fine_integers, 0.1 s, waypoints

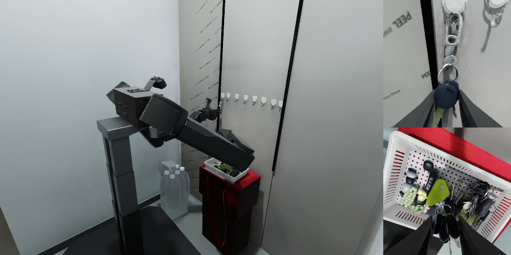R 599 -70 293, 15 7 -99, 46 -89 0, 34. L 713 130 519, 100 6 -3, 6 -100 -1, 31. Base. Camera -205 -789 878, 57 75 -34, 79 -61 0
59924,-7045,29267,-30077,-7265,-2490,3441,71325,13017,51916,-22182,-521,-21603,3102,0,0,0

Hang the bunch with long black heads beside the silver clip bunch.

59390,-6723,29665,-30077,-7265,-2490,19,71321,13046,51900,-22214,-440,-21560,0,0,0,5
